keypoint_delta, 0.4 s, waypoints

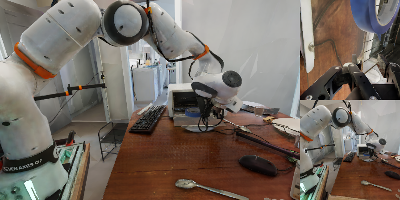R 333 318 779, 13 66 74, 0 -74 67, 39. Camera 407, -2 28 96, 100 7 0

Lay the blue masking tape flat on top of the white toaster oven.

R413413534550532386518576438
